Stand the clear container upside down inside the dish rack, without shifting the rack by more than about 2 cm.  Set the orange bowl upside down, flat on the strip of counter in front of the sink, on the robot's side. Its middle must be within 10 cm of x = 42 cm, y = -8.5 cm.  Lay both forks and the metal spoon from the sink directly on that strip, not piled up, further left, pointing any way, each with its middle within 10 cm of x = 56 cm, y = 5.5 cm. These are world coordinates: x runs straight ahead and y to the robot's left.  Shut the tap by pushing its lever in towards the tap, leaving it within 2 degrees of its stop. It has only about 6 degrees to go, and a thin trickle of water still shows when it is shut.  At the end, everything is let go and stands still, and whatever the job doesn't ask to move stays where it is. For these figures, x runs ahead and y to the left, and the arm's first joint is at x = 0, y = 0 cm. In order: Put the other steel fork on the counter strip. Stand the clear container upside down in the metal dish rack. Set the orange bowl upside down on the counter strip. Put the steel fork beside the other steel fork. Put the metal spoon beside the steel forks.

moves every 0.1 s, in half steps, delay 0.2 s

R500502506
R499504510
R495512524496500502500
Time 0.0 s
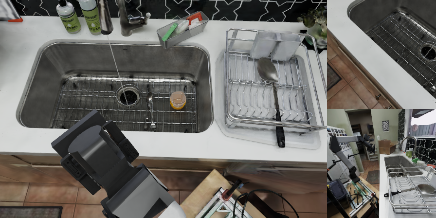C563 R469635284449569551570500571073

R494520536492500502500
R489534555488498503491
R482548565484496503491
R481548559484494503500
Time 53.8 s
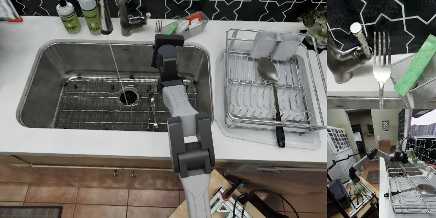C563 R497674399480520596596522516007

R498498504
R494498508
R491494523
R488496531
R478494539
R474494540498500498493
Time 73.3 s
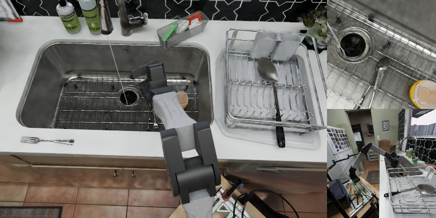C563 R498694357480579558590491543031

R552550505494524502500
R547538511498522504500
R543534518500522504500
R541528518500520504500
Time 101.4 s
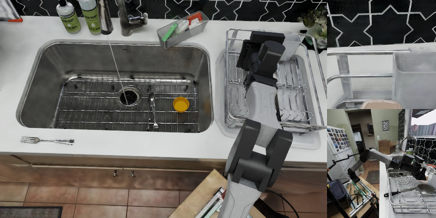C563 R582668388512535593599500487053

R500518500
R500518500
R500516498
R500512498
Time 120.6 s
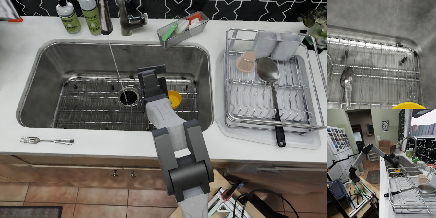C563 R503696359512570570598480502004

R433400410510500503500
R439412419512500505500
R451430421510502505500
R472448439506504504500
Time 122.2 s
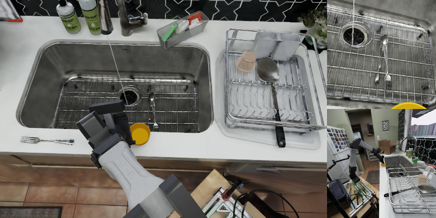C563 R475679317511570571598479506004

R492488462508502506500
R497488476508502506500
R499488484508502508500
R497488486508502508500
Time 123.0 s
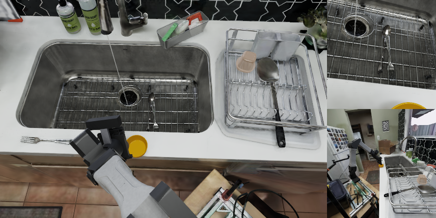C563 R473684308512569571598479504004

R497492486
R499494486
R499494486
R499494486
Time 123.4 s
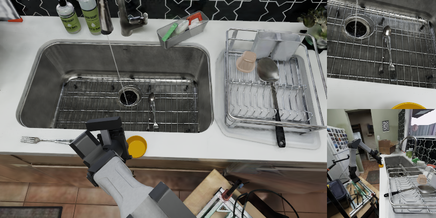C563 R473684308512568572598480503004

R499494486
R499494486
R499494486
R497494490
R496494496
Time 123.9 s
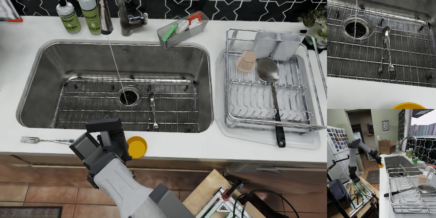C563 R473684307512567573598480503004

R496494498
R496494500
R496494500
R496494502
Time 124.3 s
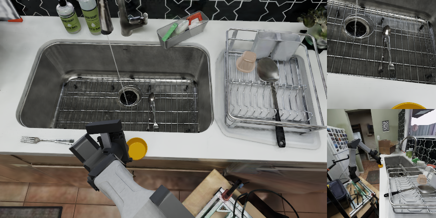C563 R473684306512568573598480503004

R496494502
R498494502
R498496502
R498496502
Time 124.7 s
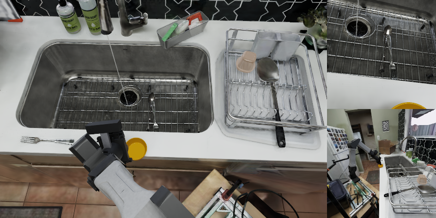C563 R473684306511568573598481503004

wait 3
R498496502
R498496502
R498496502
R498496504
R498496504
R498496504502500500527
R498496504502500500527
R498496502502500500518
R498496502
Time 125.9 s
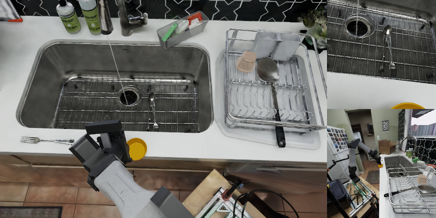C563 R473684306511568573598481503023

R498496502
R500498504
hold
hold
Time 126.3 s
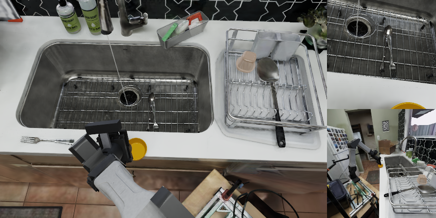C563 R473684306511568573598481504031

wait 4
R500494500
R500490500
R500476500
R502464498
R502458496502494494500
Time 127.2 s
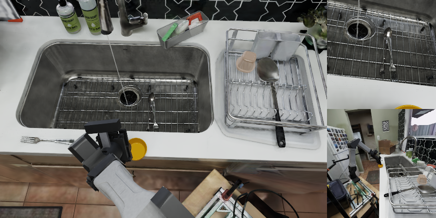C563 R472683306511567573598481503031

R500456492505486490500
R501474484509478477500
R505494476508470469500
R514514469508468459507
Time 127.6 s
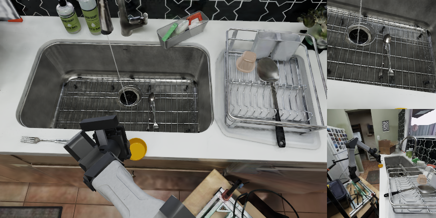C563 R471675306509565576598479506031

R530528460505468452507
R534528460507468448508
R534522462509468447500
R536516462511470447505
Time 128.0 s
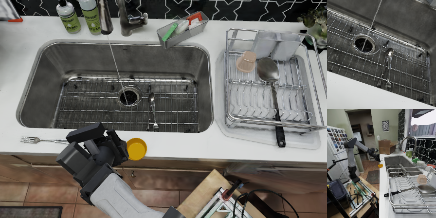C563 R469673304504557582592465520038

R538514462511472445500
R540514460511474445506
R540512462511474445505
R544510461511476443506
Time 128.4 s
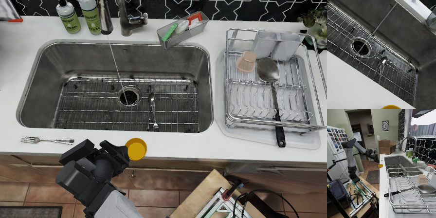C563 R470672300501549587581448529042

R544508461511476441500
R540516468513478441507
R535526476513478441505
R533542486512482437506
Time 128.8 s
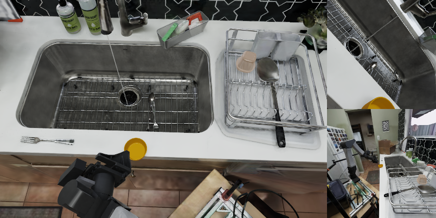C563 R473671295497540592562428533049

R534562492510484429500
R535568488500488436500
R541564486500490436505
R535552486505490446505
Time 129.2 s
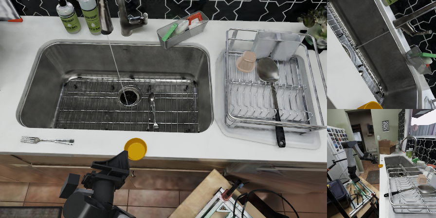C563 R472670295495528596549417527055

R533554486503492446500
R539556482499494444500
R537548484499494450500
R535544484499494454500
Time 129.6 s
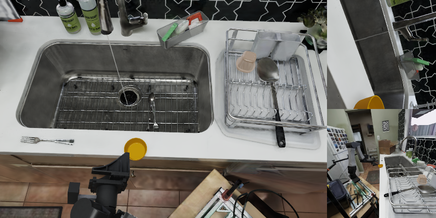C563 R474674295495524597531408524059

R537544484499496456505
R537542482497496456505
R533540482496496460500
R529536484496496466500
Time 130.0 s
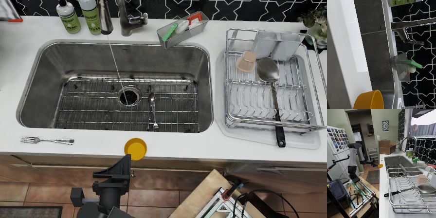C563 R475676294496520598517404520061

R525534487495498474500
R525534487493498476500
R523534487493500480500
R523534487493500482500
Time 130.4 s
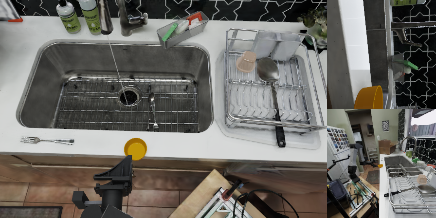C563 R477677293497518598508402518064

R521534487493500482500
R518526491495500486500
R510514495498500492500
R504506498
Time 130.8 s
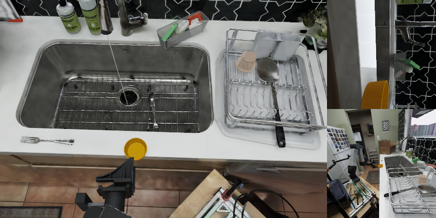C563 R479680292498520598502402520064

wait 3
R500500504
R502500508
R503500518
R503500524
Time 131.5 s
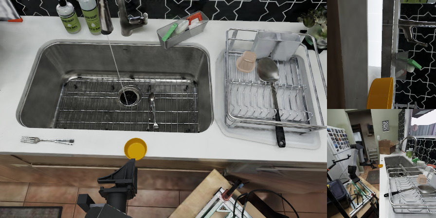C563 R480681292499521598499402521064

R501500522
R497500524
R494498526
R494500528
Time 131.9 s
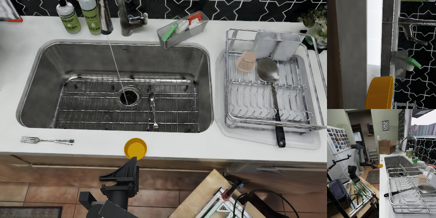C563 R481681293500521598498402521064

R490498527
R488496527500496506500
R486494529500496506500
R487494525500496506500
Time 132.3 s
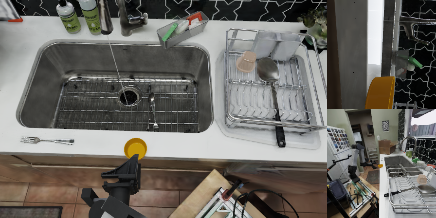C563 R482682295500521598497402521064

R485496521500496506500
R485496517500496506495
R487496515500498506495
R489496515500498506490
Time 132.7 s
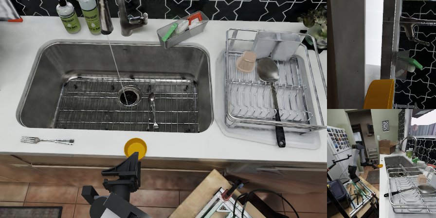C563 R482682297500522598497402522063

R489496515500498506490
R491496511500498504495
R492498506500498504490
R496498502500500502490
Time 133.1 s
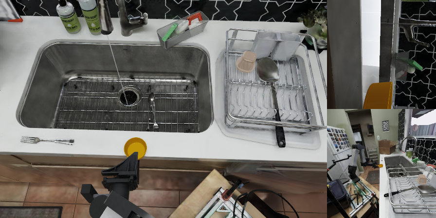C563 R481681298499522598499402521046

R500498502500500502490
R500498500500500502490
R500498500502500502490
R500498500502500502490
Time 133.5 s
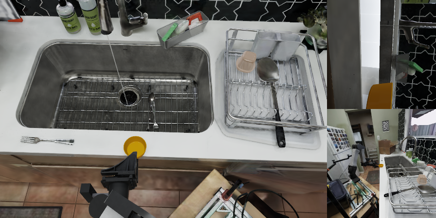C563 R480681299498522598499402522031

R502498500500502500495
R502502498500500498490
R502500500500500500495
R502498500502500502495
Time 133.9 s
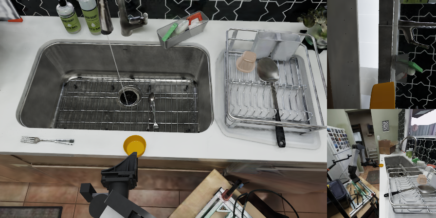C563 R480681299498522598499402522025

R502500498500500500495
R502502498500500498505
R504504498
R502504498
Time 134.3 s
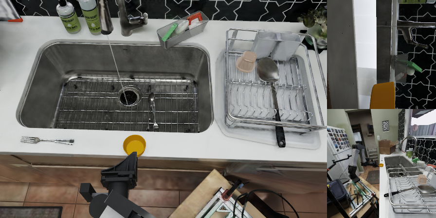C563 R480681299497521598501402521025

R502504498
hold
hold
hold
hold
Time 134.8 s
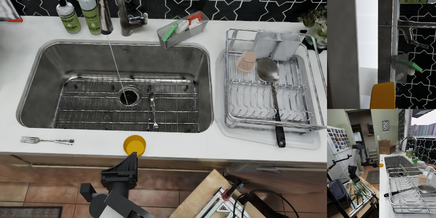C563 R480681299497521598500402521025

R502498500
R502496502498502502500
R502494504496502506500
R502486506497502512500
R501474512495502522500
R501468518494502530500
R497456524492500543500
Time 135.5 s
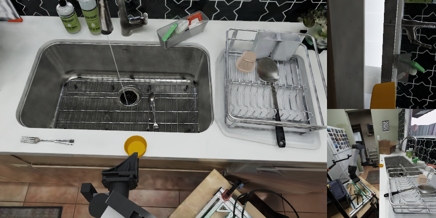C563 R481682299499523597497403523025

R494448528491500551500
R490442531491500559500
R486440533492500563500
R478450527495510584500
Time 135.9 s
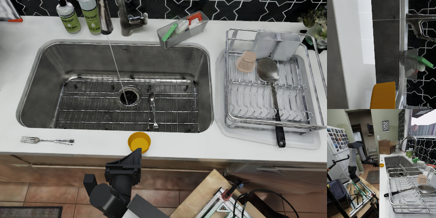C563 R484678302499532595508405532025

R471460520496520608500
R471470514496532634500
R473474510495540653500
R473472510496546665500
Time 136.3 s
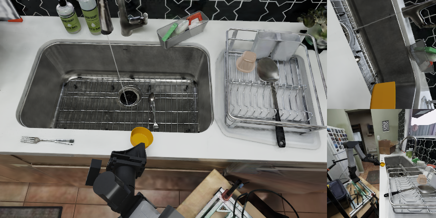C563 R486675304495536593542416535025

R472476506494548669500
R478484501490548669500
R482492495488546667500
R480490495488546669500
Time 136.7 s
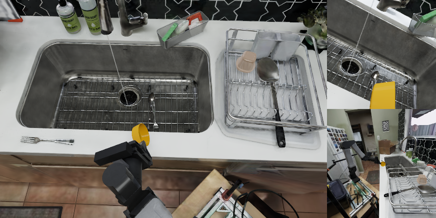C563 R485674306493533594594471518025

R476482495490546669500
R476476497490546669500
R478474497490546667500
R484484501486536633500
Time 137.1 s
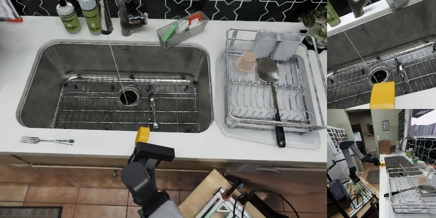C563 R485677305492533594588546491025

R490502505480524599500
R492510506480516575500
R492512504484510561500
R492508502487506547500
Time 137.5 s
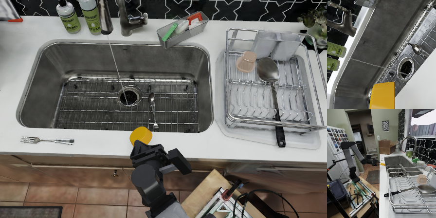C563 R483676306491533594543586474025

R494506502488504541500
R494506502488504539500
R494506502488504533500
R494504500490502529500
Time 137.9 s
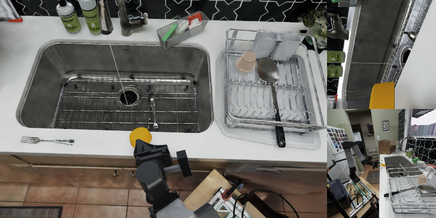C563 R483678307488537592522591466025

R494506500491502523500
R494506500493500518500
R494506498495498512500
R494506496494498508500
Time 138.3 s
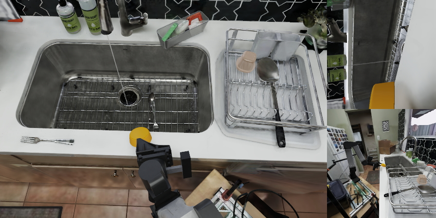C563 R483678307487538591510592463025

R496508496494498506500
R496506496494498506500
R496506496496498504500
R496506496
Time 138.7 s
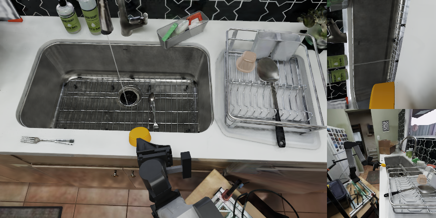C563 R482678308486538591507592462025

R498506496
R498506498
R498506498
R498506498
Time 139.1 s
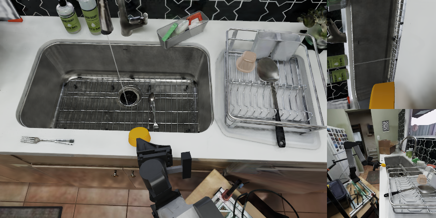C563 R482678308485539591505592461025

R498506498
R500506498
R500504498498498498540
R500506498498498498540
R500492502502500500527
R502478508508504502506
